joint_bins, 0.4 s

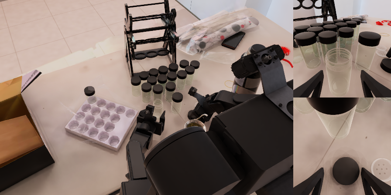R joints -16 37 56 -103 -37 -22 47, 365 -139 30, 48 28 -83, 49 -87 -1, 59. L joints 6 -10 -20 78 7 -32 2, 425 10 68, 63 -76 -14, -77 -64 2, 57. Camera -118 344 897, 58 -30 -76, -47 -88 0

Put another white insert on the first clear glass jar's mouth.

127 126 121 123 128 109 137 154 124 110 143 160 160 120 68 147
